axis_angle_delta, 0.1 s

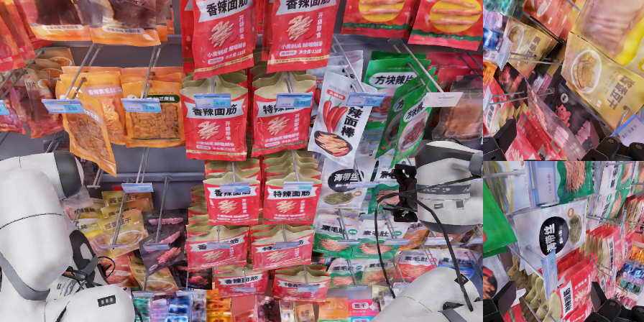R 428 -413 1228, 67 32 -67, -71 3 -70, 88. L 412 394 822, 81 -22 -55, 58 49 65, 88. Camera -274 17 2076, 70 -3 -72, -3 -100 1

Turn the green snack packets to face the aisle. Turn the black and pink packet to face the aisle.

right position: 0.3 -1.6 2.7; rotation: 0.71 0.25 -0.65 15.2
left position: 0.9 -0.5 -1.4; rotation: -0.86 0.06 0.51 11.7
